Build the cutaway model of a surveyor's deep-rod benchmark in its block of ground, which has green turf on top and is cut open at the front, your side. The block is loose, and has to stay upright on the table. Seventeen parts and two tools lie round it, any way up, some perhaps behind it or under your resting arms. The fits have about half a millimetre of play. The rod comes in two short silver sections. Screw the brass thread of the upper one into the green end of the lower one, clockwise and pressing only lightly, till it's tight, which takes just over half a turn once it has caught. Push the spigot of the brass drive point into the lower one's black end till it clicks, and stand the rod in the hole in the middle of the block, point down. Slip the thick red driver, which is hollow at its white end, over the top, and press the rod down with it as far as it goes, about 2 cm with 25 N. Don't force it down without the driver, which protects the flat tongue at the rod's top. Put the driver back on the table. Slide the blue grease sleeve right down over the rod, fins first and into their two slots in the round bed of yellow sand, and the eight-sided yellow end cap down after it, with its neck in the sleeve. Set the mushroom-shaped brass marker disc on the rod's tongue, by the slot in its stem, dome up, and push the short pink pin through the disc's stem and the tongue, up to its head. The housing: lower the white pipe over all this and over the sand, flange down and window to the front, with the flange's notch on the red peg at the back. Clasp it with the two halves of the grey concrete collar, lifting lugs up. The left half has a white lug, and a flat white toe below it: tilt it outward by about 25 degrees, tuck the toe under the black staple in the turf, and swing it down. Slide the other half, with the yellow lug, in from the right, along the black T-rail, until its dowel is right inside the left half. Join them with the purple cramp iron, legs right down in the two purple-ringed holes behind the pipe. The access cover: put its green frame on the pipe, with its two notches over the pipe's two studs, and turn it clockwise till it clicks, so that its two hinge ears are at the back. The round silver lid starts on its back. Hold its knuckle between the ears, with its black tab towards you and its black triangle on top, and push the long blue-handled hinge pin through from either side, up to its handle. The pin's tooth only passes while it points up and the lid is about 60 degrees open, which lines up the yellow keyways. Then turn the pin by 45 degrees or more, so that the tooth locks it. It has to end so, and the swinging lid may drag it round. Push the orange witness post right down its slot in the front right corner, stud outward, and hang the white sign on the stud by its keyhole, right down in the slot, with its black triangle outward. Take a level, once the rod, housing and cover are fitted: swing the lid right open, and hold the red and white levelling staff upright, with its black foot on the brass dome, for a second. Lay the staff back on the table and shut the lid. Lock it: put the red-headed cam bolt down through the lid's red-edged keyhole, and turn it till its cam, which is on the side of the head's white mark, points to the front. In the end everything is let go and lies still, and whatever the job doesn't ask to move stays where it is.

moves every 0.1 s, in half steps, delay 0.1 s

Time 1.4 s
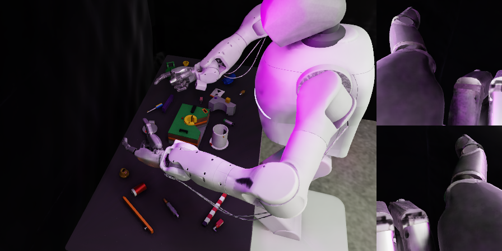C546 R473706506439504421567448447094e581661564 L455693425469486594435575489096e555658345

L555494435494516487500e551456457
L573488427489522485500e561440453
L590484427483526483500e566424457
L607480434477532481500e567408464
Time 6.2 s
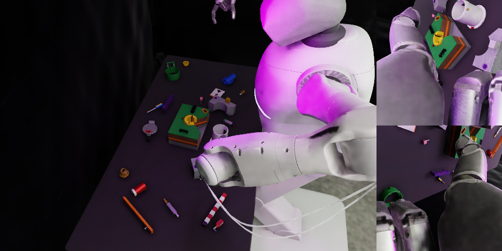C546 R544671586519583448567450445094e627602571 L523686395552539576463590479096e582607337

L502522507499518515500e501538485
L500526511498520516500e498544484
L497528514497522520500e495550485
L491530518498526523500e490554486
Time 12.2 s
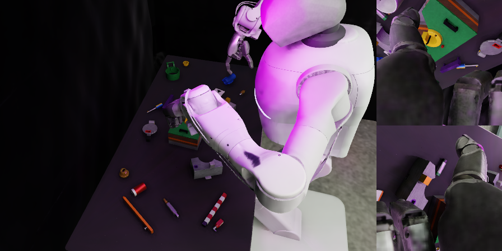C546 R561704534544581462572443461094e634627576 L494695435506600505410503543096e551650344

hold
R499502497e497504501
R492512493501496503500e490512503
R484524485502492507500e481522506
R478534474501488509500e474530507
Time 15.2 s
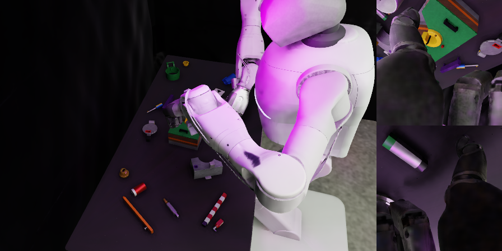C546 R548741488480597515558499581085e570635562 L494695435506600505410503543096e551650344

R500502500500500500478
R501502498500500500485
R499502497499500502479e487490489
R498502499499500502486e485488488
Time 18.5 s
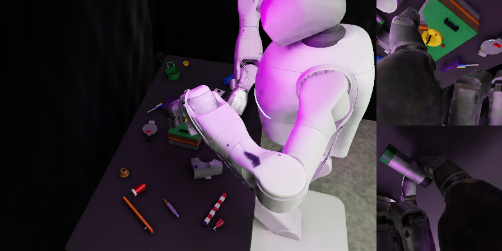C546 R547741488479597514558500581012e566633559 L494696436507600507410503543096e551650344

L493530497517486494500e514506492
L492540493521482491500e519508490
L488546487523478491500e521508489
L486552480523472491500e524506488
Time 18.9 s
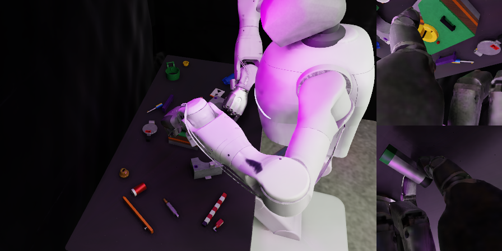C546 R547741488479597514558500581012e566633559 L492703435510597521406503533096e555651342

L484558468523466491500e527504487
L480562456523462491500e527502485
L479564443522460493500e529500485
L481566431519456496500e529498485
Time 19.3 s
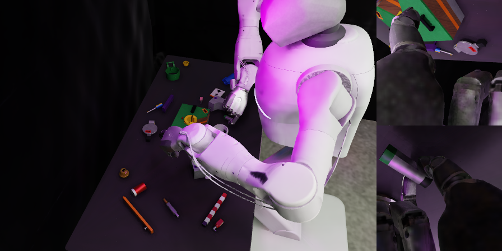C546 R547741488479597514558500581012e566633559 L488715427507591540400504508096e560652340

L484566419513454499500e527496487
L488564408509454499500e527494487
L494560399506456500500e524492488
L497554396503458503500e521490489
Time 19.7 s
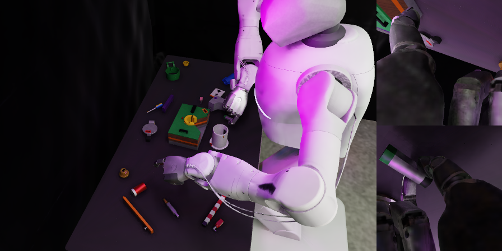C546 R547741488479597514558500581012e566633559 L484729409493587549403506475096e565651337

L501548396500460504500e518488492
L505540401499464504500e515488493
L508534411497470503500e513490494
L510524424496476505500e510492495
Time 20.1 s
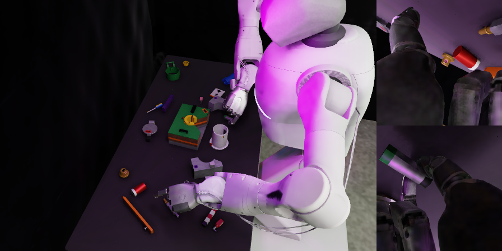C546 R547741488479597514558500581012e566633559 L485738388477586545414503449096e569649335

L509516443497482503500e508492497
L504508467497490501500e503496497
L501502487e501498498
hold
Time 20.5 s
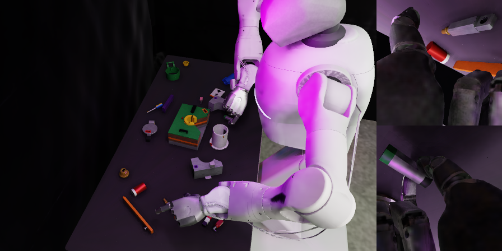C546 R547741488479597514558500581012e566633559 L486741379470587540420500440096e570648334

hold
hold
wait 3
L500502500500498500482
L499504502500498500482
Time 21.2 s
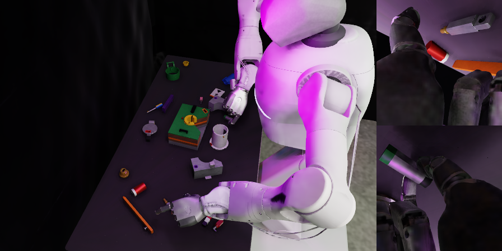C546 R547741488479597514558500581012e566633559 L486741378470587540420500440091e570648334

L499504504500500500477
L497504503500500500485
L497504503500500500478
L497504503500500500485
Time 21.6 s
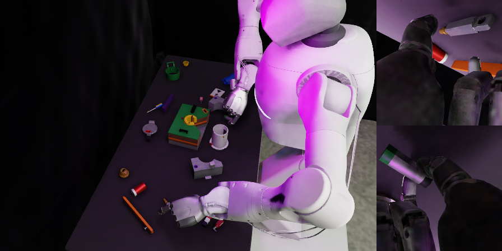C546 R547741488479597514558500581012e566633559 L485742378470587540420500439056e570649335

L497504503500500500478
L497504503500500500485
L493510506498500499495
L490516509
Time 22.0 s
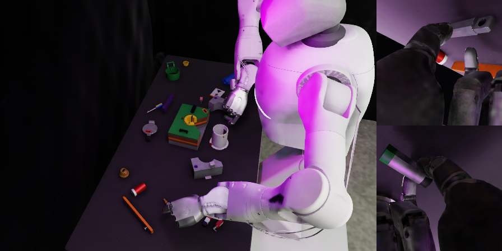C546 R547741488479597514558500581012e566633559 L485743379470587540420500439028e570650335

L492512510
L493512508
L491514507
L492512510
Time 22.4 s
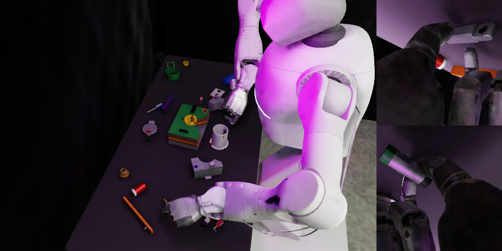C546 R547741488479597514558500581012e566633559 L483746380470587539420500439028e569654336

L495506507
L497504501500498500490
L500504500500498500490
L499504502500500500493
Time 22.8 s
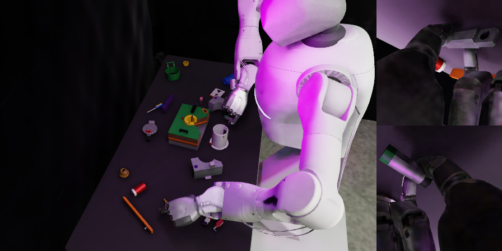C546 R547741488479597514558500581012e566633559 L482747381470587539421500439018e568656337

hold
L499502502500500500484
L500502500500500500486
L502500501500500500490
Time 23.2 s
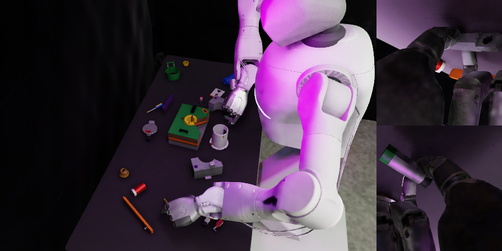C546 R547741488479597514558500581012e566633559 L482747381470587539421500439013e568656337

L501500503500500500490
L500500500500500500490
L500488500
L500476500
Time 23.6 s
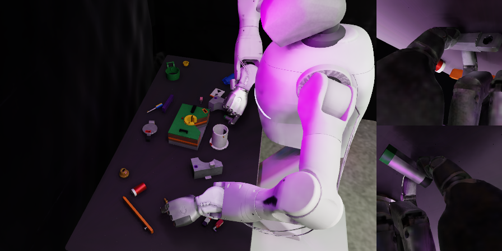C546 R547741488479597514558500581012e566633559 L482747381470587539421500439013e568656337

L498472499
L498472499
L501482498
L501492498
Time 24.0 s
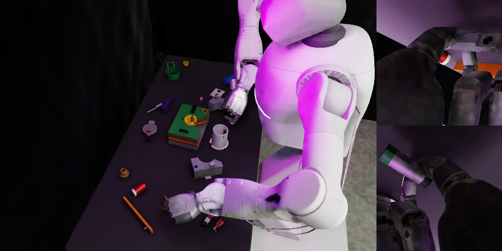C546 R547741488479597514558500581012e566633559 L482742381470587539421500439013e569652336

hold
hold
hold
R504496495498504495490e506502507
R516480485487518482490e527508525
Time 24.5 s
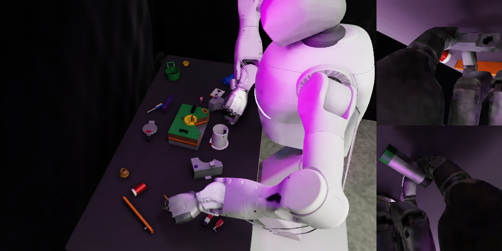C546 R547741487480597514558500581012e567633560 L482741381470587539421500439013e569652336

R529460475475534471490e552514543
R531442469469542464490e568518552
R527432468465540463490e574516547
R521436474468532471490e567512538
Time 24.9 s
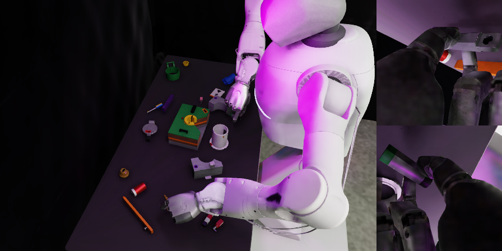C546 R553731482504600497577499564012e577636567 L482741381470587539421500439013e569652336

R510456485481518482490e545506523
R503484497492506493490e518502509
hold
hold
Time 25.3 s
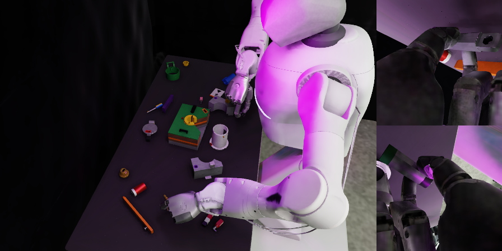C546 R555724479515598484583497555012e585637572 L482741381470587539421500439013e569652336

hold
hold
R499498497e498502499
R499498491497504497490e496506499
R498498482495508492490e495512496
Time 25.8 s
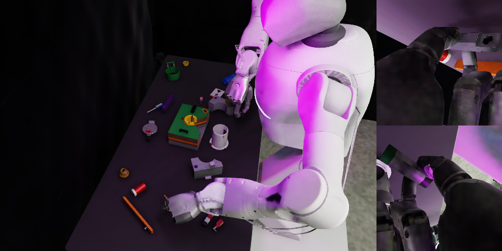C546 R555724478515597483584497555012e585638572 L482741381470587539421500439013e569652336

R495494473491510490490e491518495
R494492466486512486490e492524493
R491488456484516481490e490530492
R490484449481518478490e489536489
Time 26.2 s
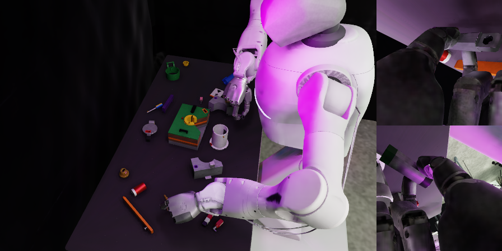C546 R554722472522594473588493548012e583642571 L482741381470587539421500439013e569652336

R489480444478520474490e492542488
R487474439475524471490e494548487
R481468437472526468490e496552483
R477462436469528464490e498554482
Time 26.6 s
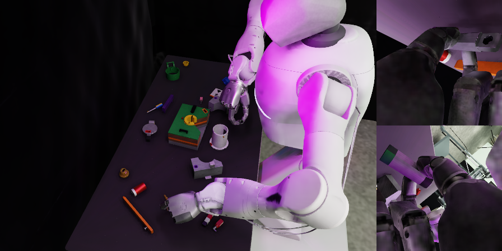C546 R551717460534581453592482535012e582651568 L482741381470587539421500439013e569652336

R475454437466530461490e503558480
R469448441463530458490e509562478
R462446449460530455490e514564475
R456442459458532452490e519564473
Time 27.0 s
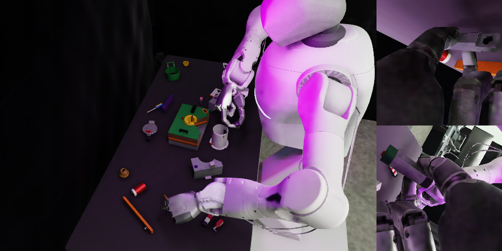C546 R544707446541552425589461522012e583664564 L482741381470587539421500439013e569652336

R449440470457532449490e525562473
R442442484455532449490e528562470
R438446500453532448490e535560470
R434452516453530450490e539556470
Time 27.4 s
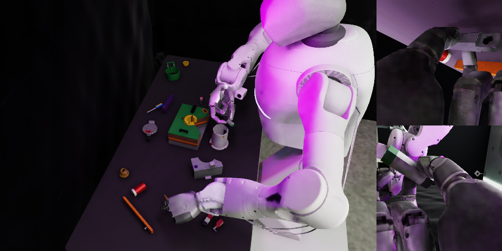C546 R533694441532509406574436519012e589677558 L482741381470587539421500439013e569652336

R432458532453530450490e542552469
R434468545452530452490e546546468
R435480559451528454490e548542469
R439490569454528457490e547536471
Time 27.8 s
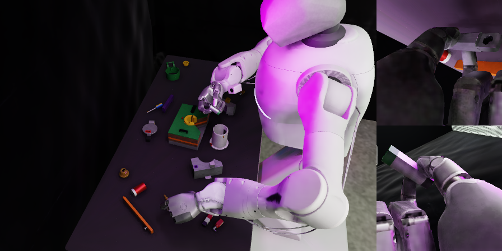C546 R518685449505466406553421531012e598688551 L482741381470587539421500439013e569652336

R446500574457526460490e547530473
R454508577460524463490e544526474
R462514578463522469490e543522476
R470518574467520475490e538518478
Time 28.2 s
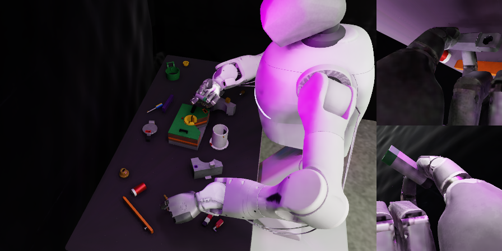C546 R506685466475441423537421548012e608694546 L482741381470587539421500439013e569652336

R480518565472518479490e532512482
R486518553477514483490e527510487
R489514539485510488490e519506490
R496508522492506493490e511504494
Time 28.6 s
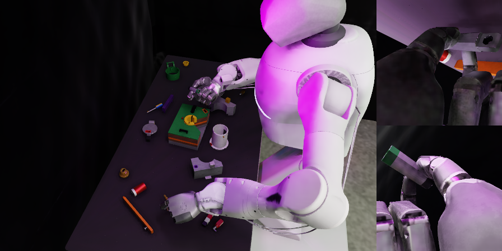C546 R502689479457433439532426559012e614696542 L482741381470587539421500439013e569652336

R499504508e505502498
hold
hold
hold
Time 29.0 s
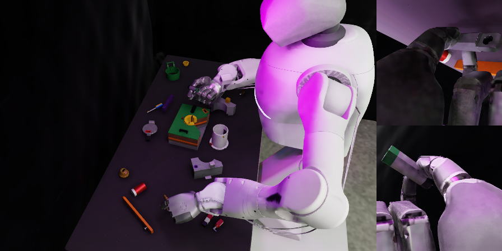C546 R502690481454433442532427560012e616697542 L482741381470587539421500439013e569652336

hold
L499500502e500500500
L497500503505498498490e497502501
L495498507510494497490e495502502
L491496512512490496490e494502504
L489494517515488493490e492504503
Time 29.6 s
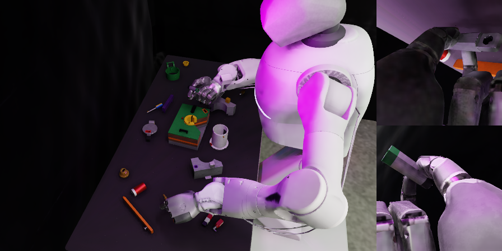C546 R502690481454433442532427560012e616697542 L481741382470586542423504436013e568652336

L486492520520486493490e490504505
L484490526523484491490e487504506
L482488530525484490490e485504507
L482486531528482489490e483502506
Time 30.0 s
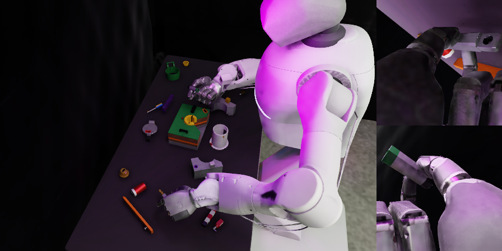C546 R502690481454433442532427560012e616697542 L478739387470580552432520430013e566652337

L480482535528482487490e482500508
L479478539530482488490e479500509
L477476543533482487490e477498509
L477474543533482487490e477496510
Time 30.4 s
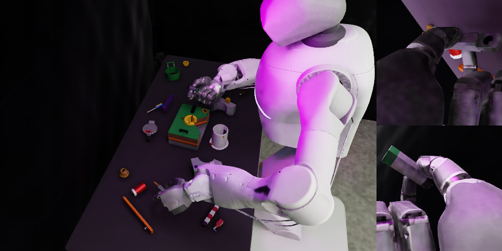C546 R502690481454433442532427560012e616697542 L474736394469570564445542428013e562652339

L477470545532482484490e477494510
L477466545532482484490e477492510
L478462545534482485490e477488510
L479462543532482484490e477486510
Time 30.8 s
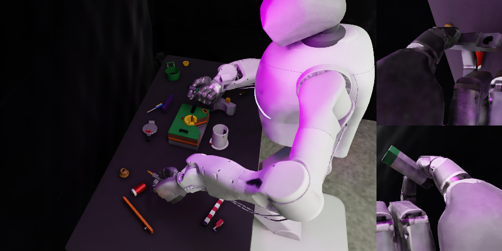C546 R502690481454433442532427560012e616697542 L470729403467556576462565435013e557651341

L480460542530484484490e477484510
L481458540529484485490e479482511
L481456538529486485490e479480509
L481456533527486487490e482480508
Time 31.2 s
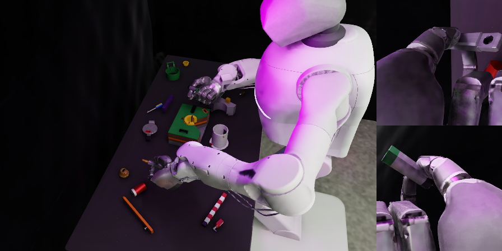C546 R502690481454433442532427560012e616697542 L466721412463542583479583448013e553647343

L482456530524486488490e484480509
L486458527522488487490e485480507
L486460525519490488490e486480508
L488464521519490490491e489480506
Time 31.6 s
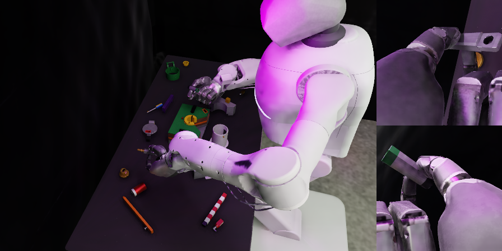C546 R502690481454433442532427560012e616697542 L462711419458530586494593465013e549642344

L491468518516490491491e492482505
L492472514514492492491e494486504
L494478510508494495491e494488504
L495484507506496496491e497490503
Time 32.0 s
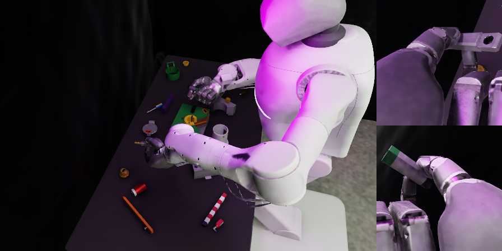C546 R502690481454433442532427560012e616697542 L461706421454524586501597474013e548639345

L497490503e497494501
Le499498502
hold
hold
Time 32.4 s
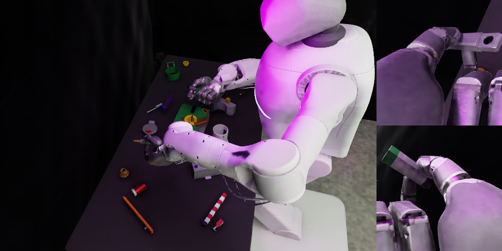C546 R502690481454433442532427560012e616697542 L460704422453523585503597476013e547638346

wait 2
L510500519505506498491e497498503
L540494562514520490491e488490510
L580486610524536481491e478478519
L616474634532546473491e471468525
L641462631536552469491e470458529
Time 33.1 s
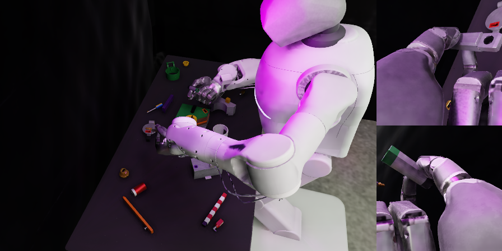C546 R502690481454433442532427560012e616697542 L473702439473514595510599488013e544635348

L649454608534552468491e473450532
L642450578529546468491e477446532
L620452550523538473491e485448528
L588462527517528479491e491458522
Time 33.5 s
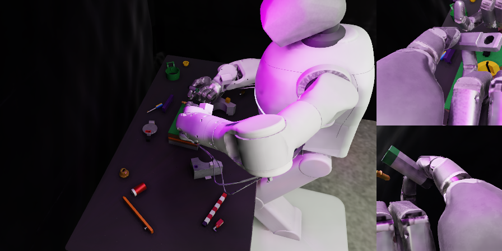C546 R502690481454433442532427560012e616697542 L504692460509492599533594505013e539625354

L550476510509516486491e495474513
L518490503503506497491e499490504
hold
hold
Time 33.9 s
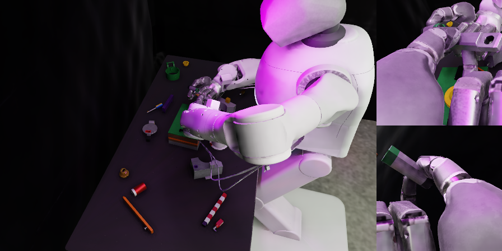C546 R502690481454433442532427560012e616697542 L513688462519485597541591507013e538620357

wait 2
L504498501499500497491
L507496505
L507496505497500497491
L505496504e494476517
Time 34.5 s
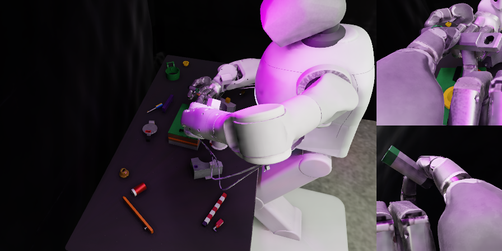C546 R502690481454433442532427560012e616697542 L514687463518485597542591506013e538619358

L504496506499502497491e492472521
L506496507
L507496505497500497491
L505498504
